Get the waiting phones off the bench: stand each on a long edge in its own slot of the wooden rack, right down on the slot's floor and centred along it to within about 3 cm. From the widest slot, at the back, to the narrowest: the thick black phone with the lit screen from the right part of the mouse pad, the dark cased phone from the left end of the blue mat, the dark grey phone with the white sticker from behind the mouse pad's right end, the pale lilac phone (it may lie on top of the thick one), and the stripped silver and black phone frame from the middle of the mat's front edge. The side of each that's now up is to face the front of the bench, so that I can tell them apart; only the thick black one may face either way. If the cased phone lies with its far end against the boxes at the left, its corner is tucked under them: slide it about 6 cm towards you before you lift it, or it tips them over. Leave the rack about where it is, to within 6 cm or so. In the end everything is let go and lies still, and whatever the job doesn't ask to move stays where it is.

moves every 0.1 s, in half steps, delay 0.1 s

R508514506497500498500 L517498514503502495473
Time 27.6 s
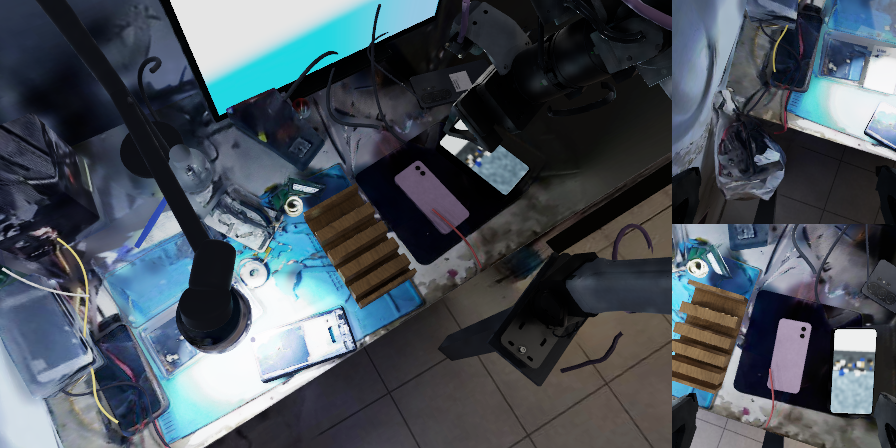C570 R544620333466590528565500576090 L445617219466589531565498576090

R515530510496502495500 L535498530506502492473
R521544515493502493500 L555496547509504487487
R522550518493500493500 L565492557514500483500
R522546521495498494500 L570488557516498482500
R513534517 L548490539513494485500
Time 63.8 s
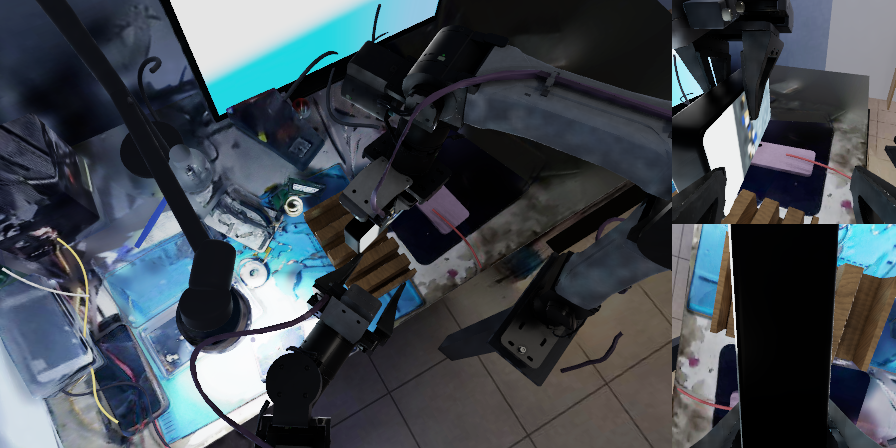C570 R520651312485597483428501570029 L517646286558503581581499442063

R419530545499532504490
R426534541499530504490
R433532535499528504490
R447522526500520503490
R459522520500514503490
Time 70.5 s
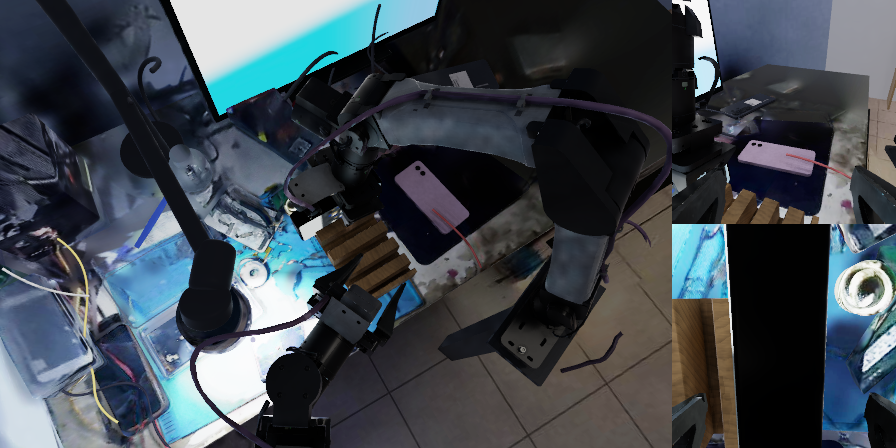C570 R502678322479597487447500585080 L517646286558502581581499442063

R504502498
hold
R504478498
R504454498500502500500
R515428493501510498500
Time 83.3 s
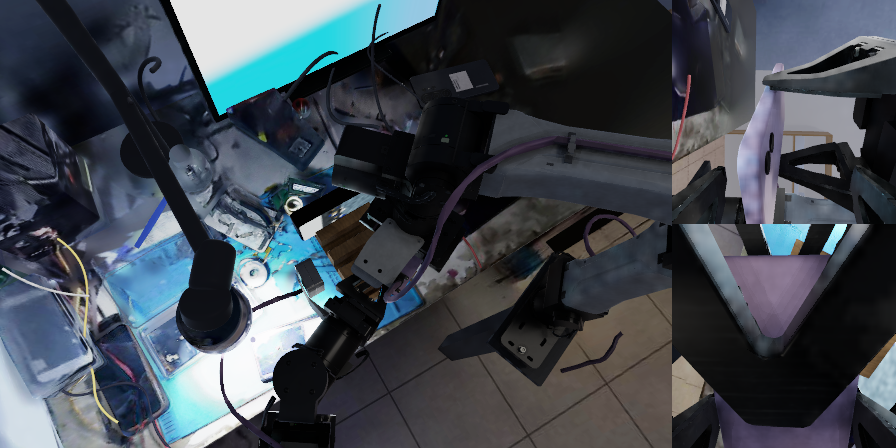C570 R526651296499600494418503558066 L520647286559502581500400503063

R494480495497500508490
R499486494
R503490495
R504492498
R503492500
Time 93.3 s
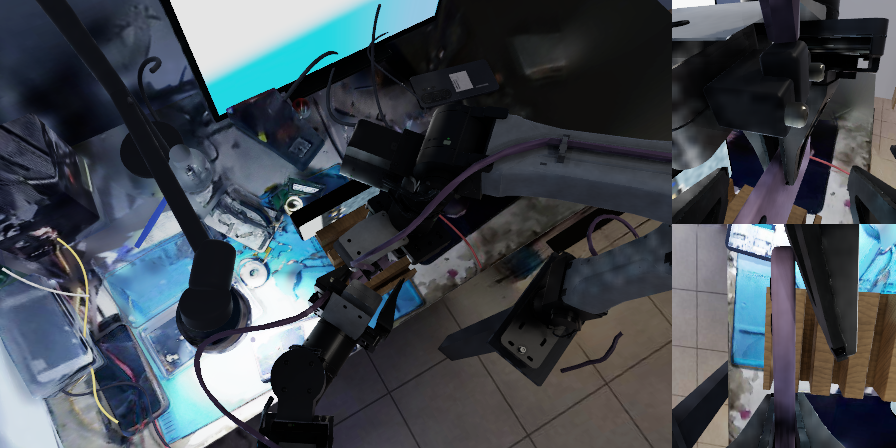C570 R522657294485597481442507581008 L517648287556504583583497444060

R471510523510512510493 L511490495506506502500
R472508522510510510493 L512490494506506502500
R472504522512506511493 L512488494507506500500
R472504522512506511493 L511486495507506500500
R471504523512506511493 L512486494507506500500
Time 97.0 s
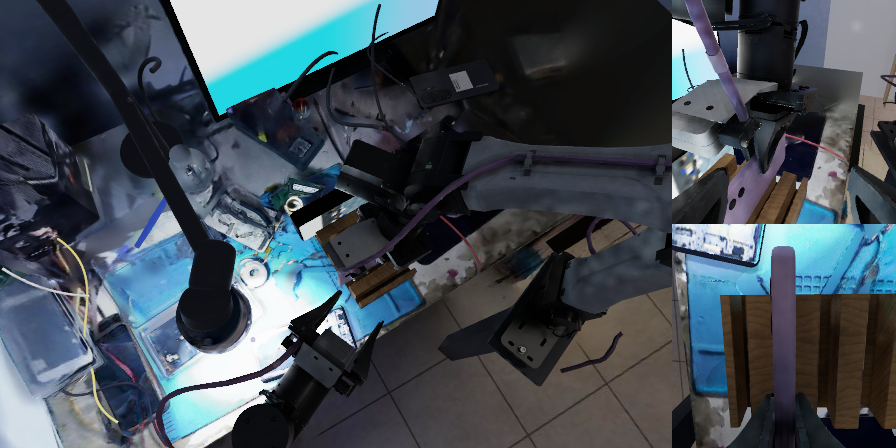C570 R518669297480597486447501585008 L510646274558503581581498442061

hold
R500504500
R502508501
R502508501
R498504503
R492500504
R492498504
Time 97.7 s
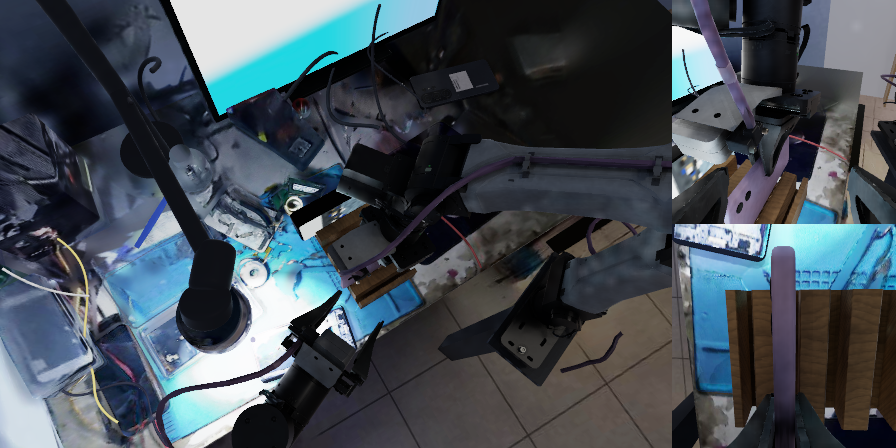C570 R519670296481597486447502585008 L510646274558503581581498442061

R492498504
R495498504
R495500504
R496500502
R498504503
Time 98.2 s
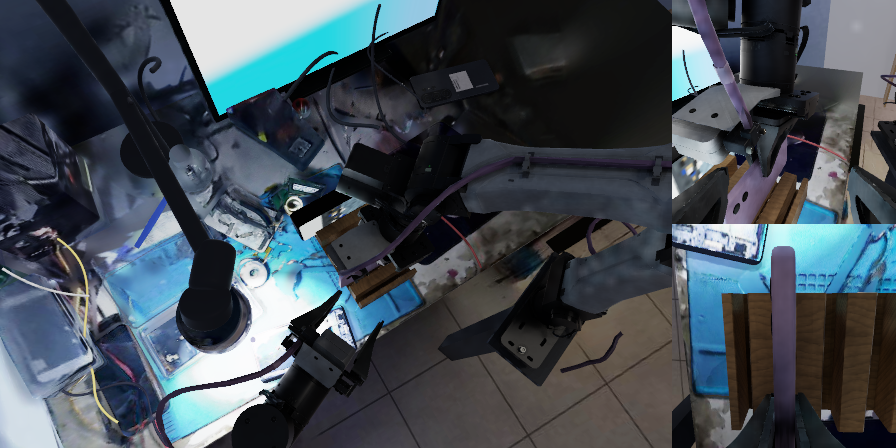C570 R518670296480597486447501585008 L510646274558503581581498442061

R499510502
R499516502
R500518503
R499516502
R499518502
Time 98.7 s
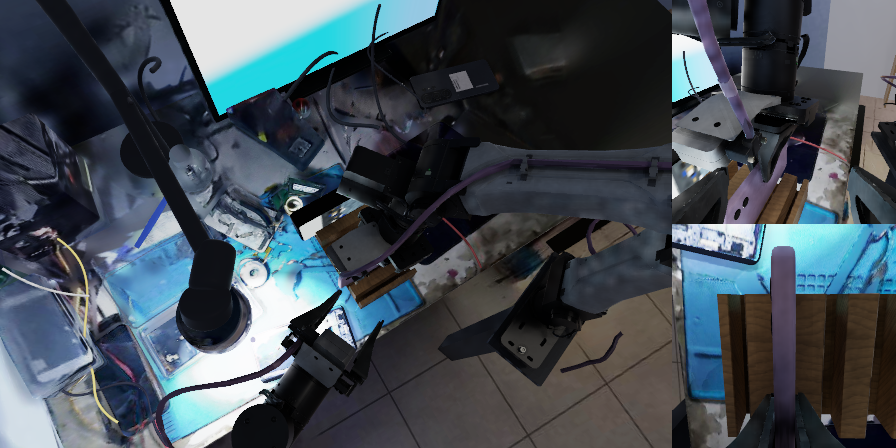C570 R518672296479597486447500585008 L510646274558502581581499442061

R498520503
R498520503
R498522503
R499524504
R500524503
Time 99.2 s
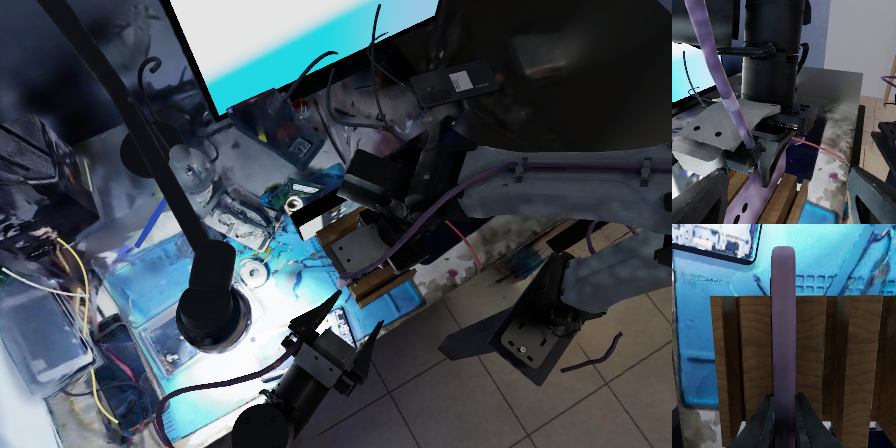C570 R518674297478597487447500584008 L510646274558502581581499442061

R500524503
R499522504
R499522504
R500522503
R500522503
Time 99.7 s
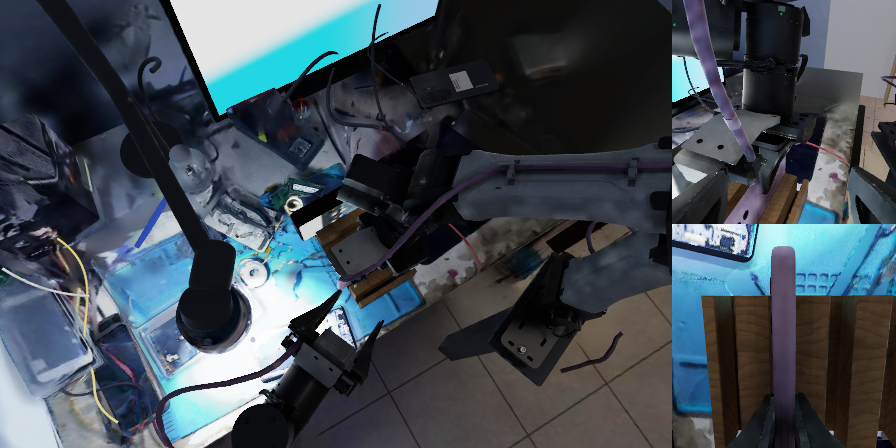C570 R518677297479597487446500584008 L510646274558502581581499442061

R500522503
R500522503
R500524503
R500500500500500500493
hold
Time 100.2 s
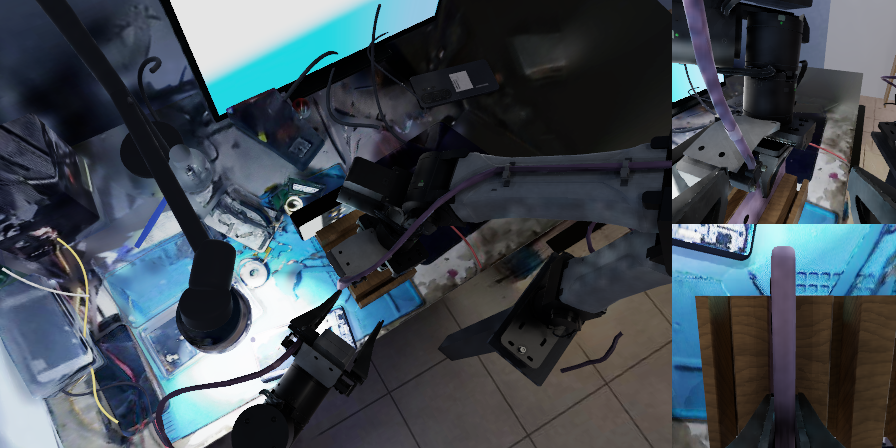C570 R518678297478597487446500584008 L510646274558502581581499442061

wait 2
R500502500500500500540
R500502500500500500540
R500502500500500500540
R503502500500500497540
R504502501500500497537
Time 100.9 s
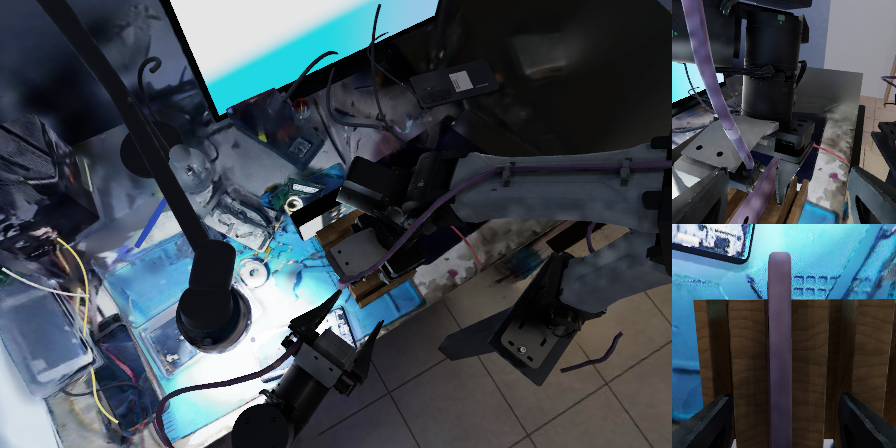C570 R517678297478597487446499584063 L510646274558502581581499442061

R506502499500500497518
R506502499
R504502501
R504502501
hold
R504482501
R506462502
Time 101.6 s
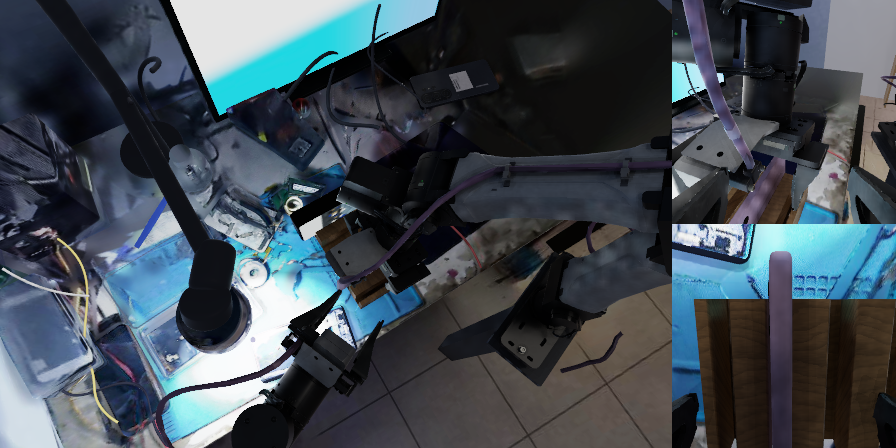C570 R518678297478597487446499584089 L510646274558502581581499442061

R521442515502508497500
R533426529505514496500
R536438528505514496500
R551462542507516490500
R561480552508518486500
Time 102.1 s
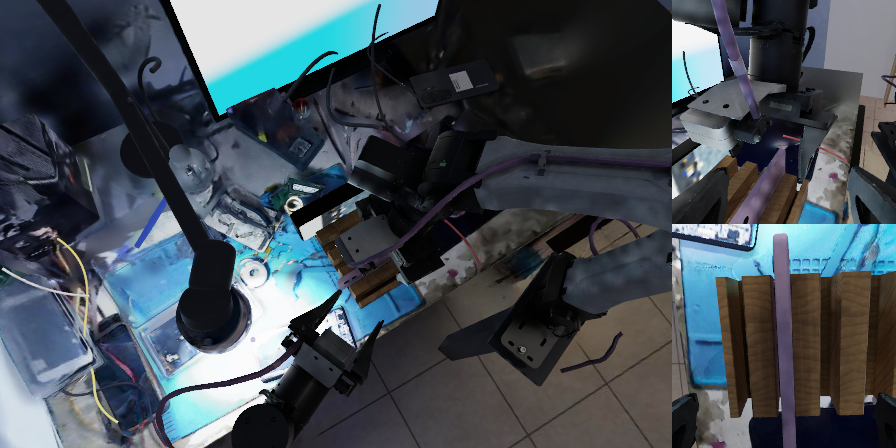C570 R522669299479597487450500587089 L510646274558502581581499442061

R566486559508518486500
R564486568508514489500 L504500505
R561488573508510489500 L507500510
R555492571507508490500 L510502514
R544492579507504493500 L517508524
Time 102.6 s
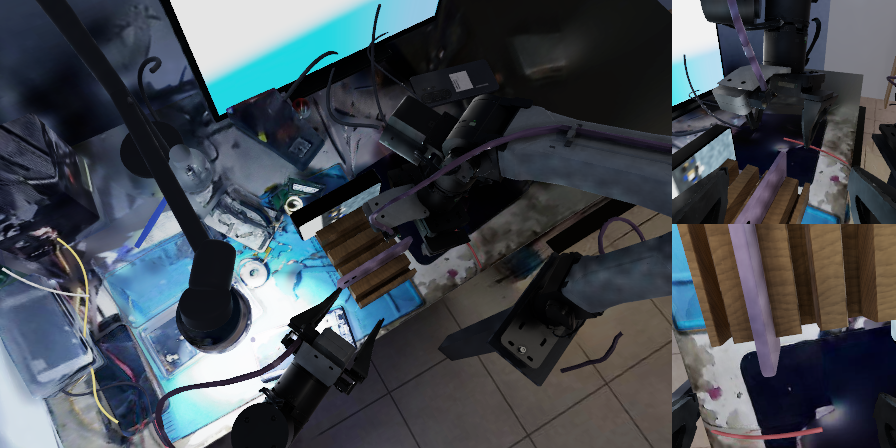C570 R534668310484598491462503592089 L510644274558501581581500442061

R537494583507500493500 L523516534
R533498588506498495500 L524520539494498498500
R530502588506496495500 L522522541493496500500
R530504588505494494500 L520524541491494499500
R528504591503494495500 L521524542491494499500
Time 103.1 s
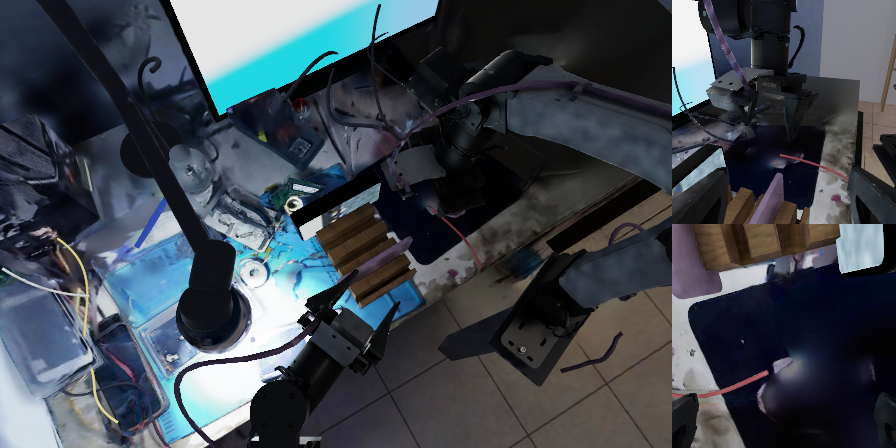C570 R541668326485599493466502594089 L516643280560499580580501440061

R530504593503494495500 L512526531471494475500
R532506592503496495500 L502528518453496452500
R532506589503496495500 L496528509439496431500
R533508588502496494500 L494526508432496419500
R533508588502498494500 L495524506429496414500
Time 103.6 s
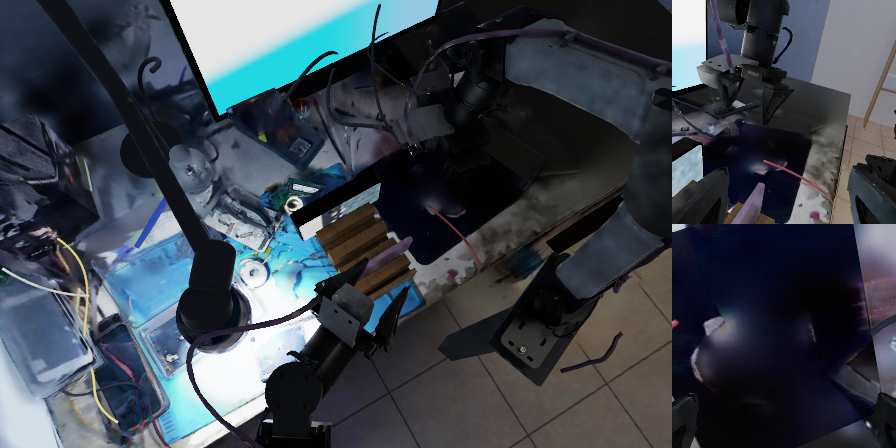C570 R545669345485599494466500594089 L518643284560499580578476441061

R534508586501498491500 L495524506428498411500
R535510584501498491500 L495524506426498410500
R538512584500500490500 L495524506426498410500
R539514582499500492500 L495522506426498410500
R542516582499502492500 L497522505426498410500
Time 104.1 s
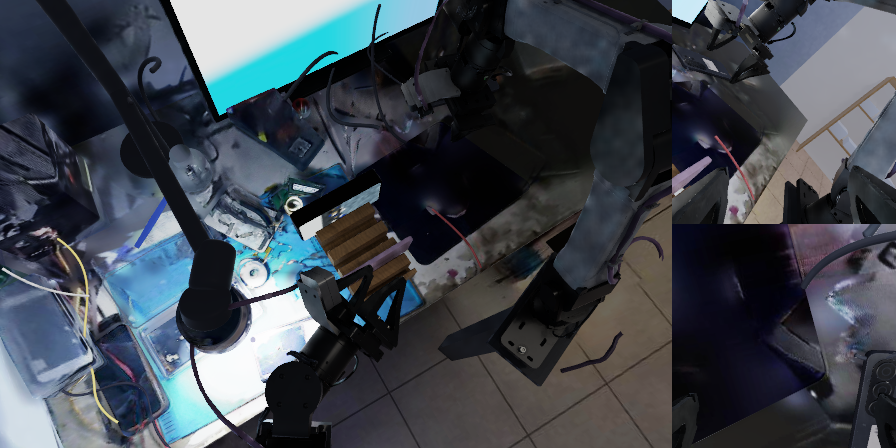C570 R550671363486599496467499594089 L518644284560500580551423461061

R542516579497502490500 L497522505426498408500
R540516578497502490500 L497520505426498408500
R540516578497502490500 L497520505445498433500
R542518575495502489500 L495520506463496459500
R543520570495504489500 L495520506476496478500
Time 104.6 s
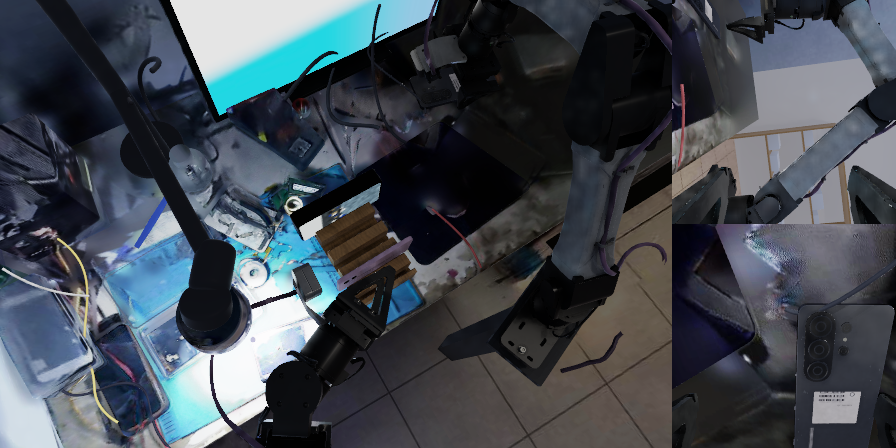C570 R555673382487599499470497595089 L519644284560500580507400494061

R536518543494502488500 L495520506484496488500
R532524531493502490500 L497520505489496492500
R530526524493502490500 L497518505491496496500
R528530530494502491500 L497518505492498497500
R526530521494502491500 L498512503
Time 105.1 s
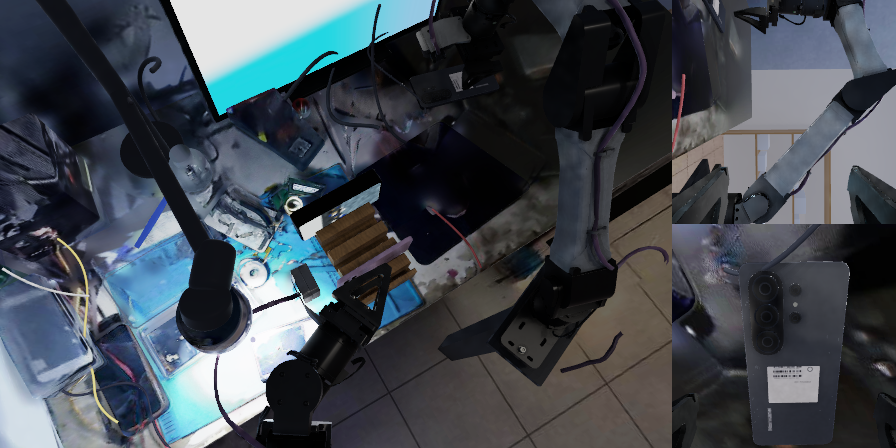C570 R559675393489599499471497596089 L518645284559501581500400501061

R525532510493502493500 L499508502
R520530502493502493500
R517530500495502494500
R516532502496502495500
R516532502497502493500
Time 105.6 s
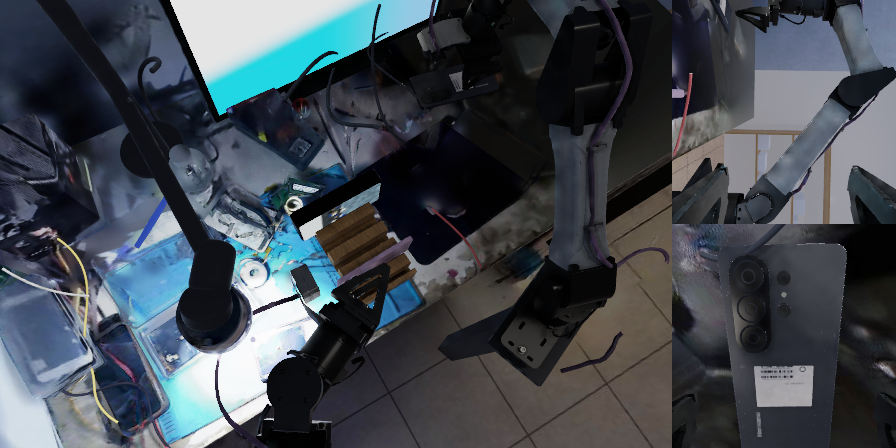C570 R560679395490599498471499596089 L518647285559502581500400503061

R516538502497502493500
R517538500497502493500
R516532502497502493500
R516528502496502495500
R516522502496502495500
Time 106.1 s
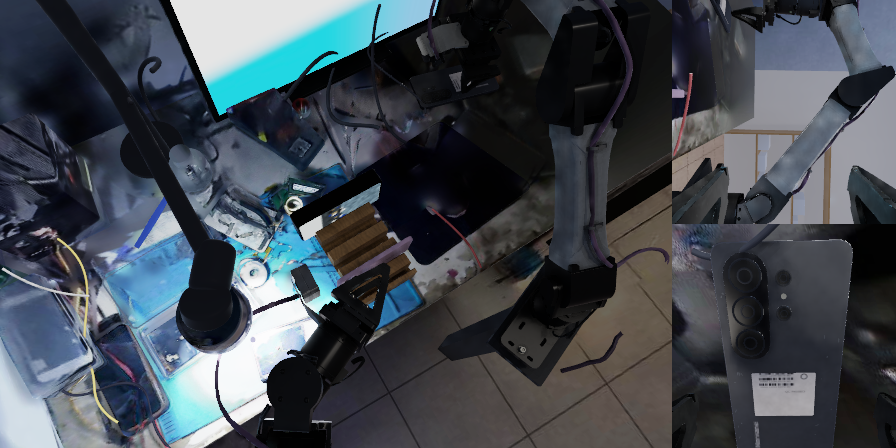C570 R560681395490599498471499596089 L518647285559502581500400503061

R516522502496502495500
R514522500496502495500
R514520500496502495500
R512518501496500495500
R509510501
R506500502
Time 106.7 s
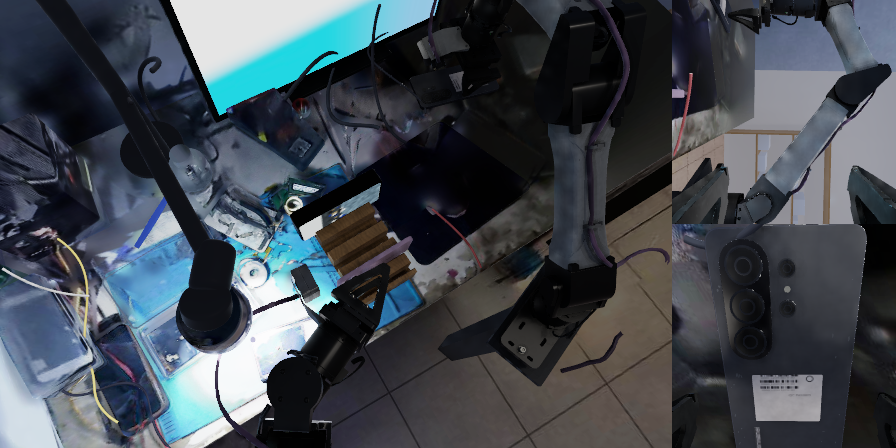C570 R562685395491600496472501596089 L518647285559502581500400503061

R500492503
R500490503
R500494500
R501498496
R501498496
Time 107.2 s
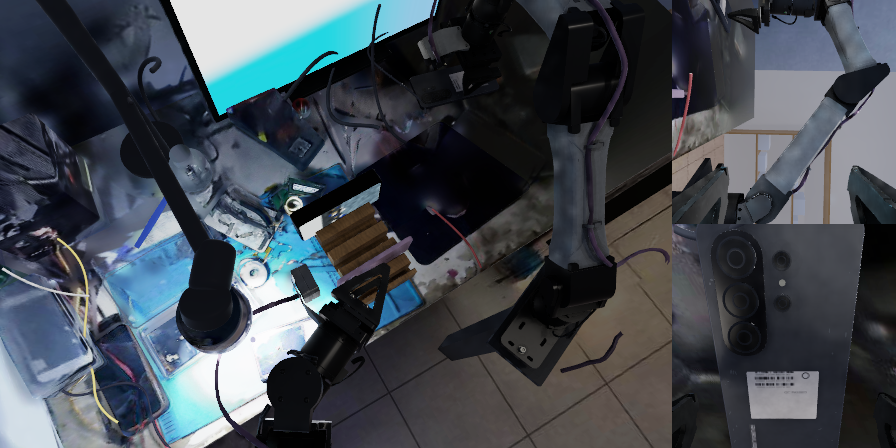C570 R562685396492600497472501596089 L518647285559502581500400503061

R500498497
hold
hold
hold
hold
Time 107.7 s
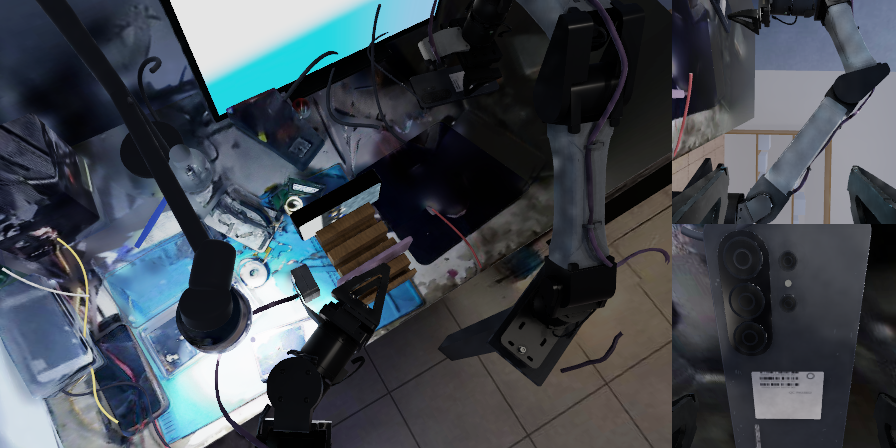C570 R562684395492600496471502596089 L518647285559502581500400503061

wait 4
R500506500
R499512502
R499516502
R499520502
R499526502503500500500
R497530500
R498526499
R498514503
R499512502
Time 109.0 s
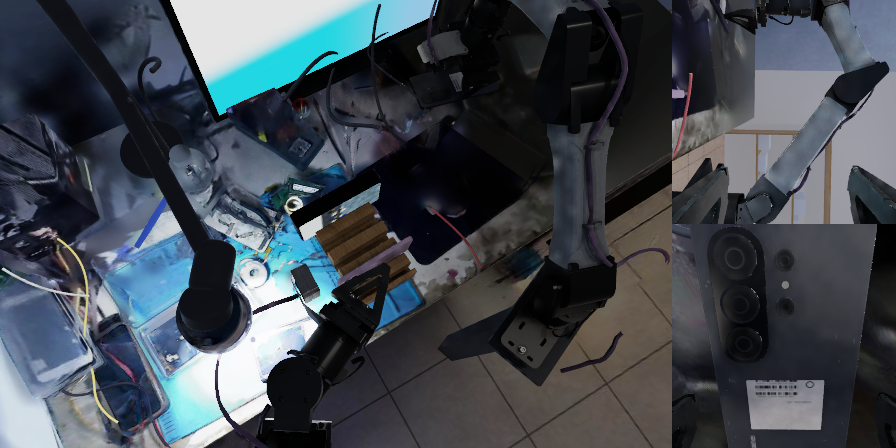C570 R562687396492600497471501596089 L518647285559502581500400503061

R498512499
R500512497
R500512497
R500514497
R500516500
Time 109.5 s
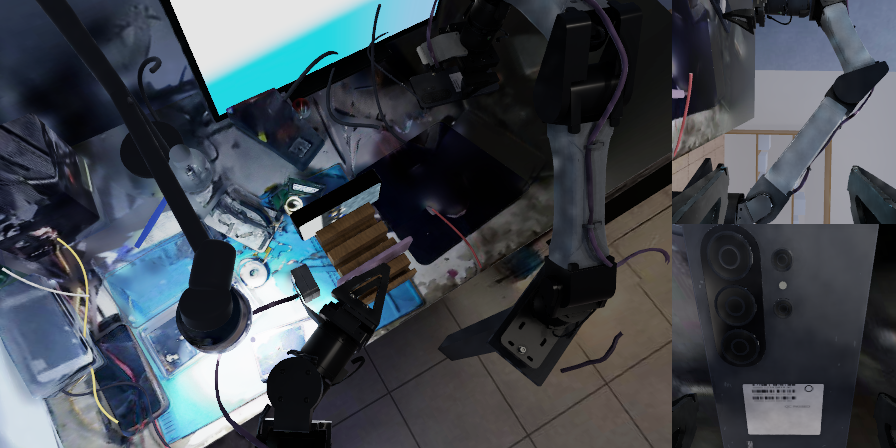C570 R562688396492600497471501596089 L518647285559502581500400503061

R500514500
R499514502
R499516502
R500514500
R500516500
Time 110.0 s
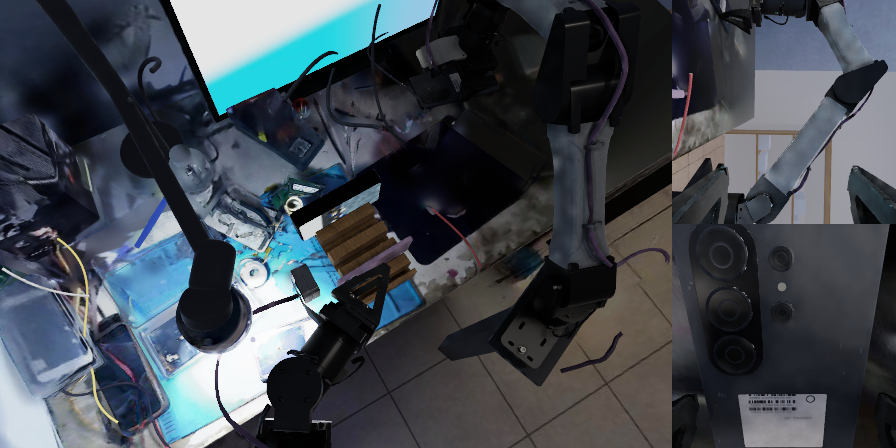C570 R562690396492600498471500596089 L518647285559502581500400503061

R500516500
R501516498
R501512498
R501510498
R501508498
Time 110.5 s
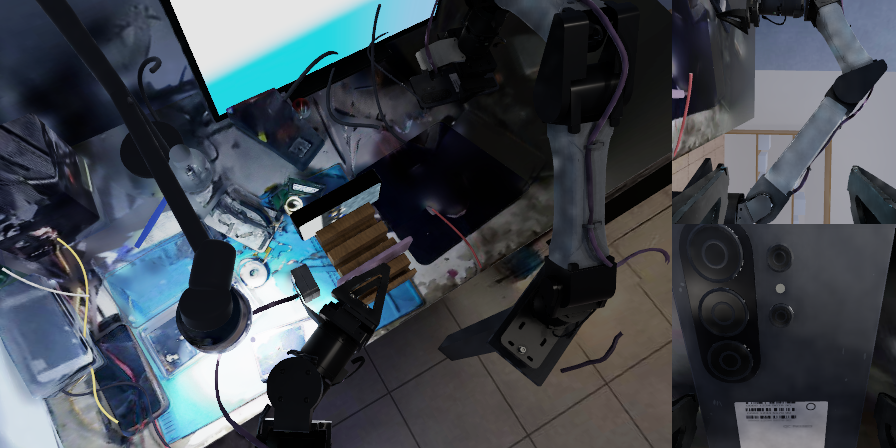C570 R562691396492600498471500596089 L518647285559502581500400503061

R500508497
R500508497
R500508497
R501508498
R500500500
hold
R500498500
hold
R500498500500500500460
R500498500500500500460
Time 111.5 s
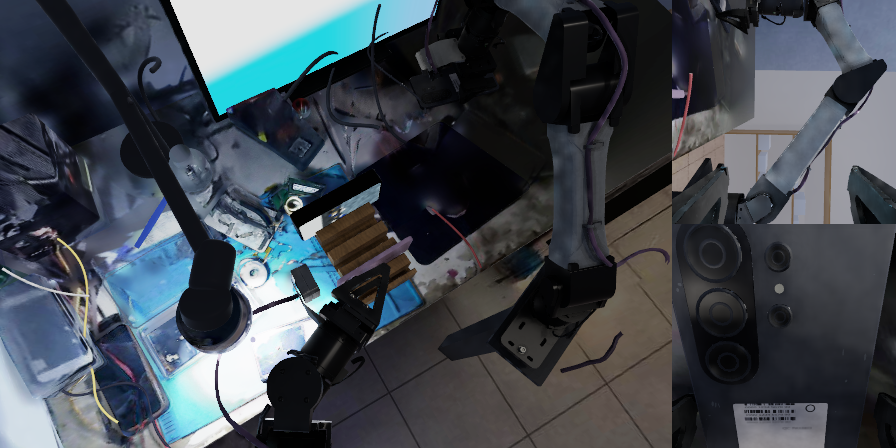C570 R562692396492600498471500596084 L518647285559502581500400503061

R498498503502500501460
R498498503502500501460
R499498502502500501460
R498482499
R498468496
R489446467500492500490
R481424437500486500490
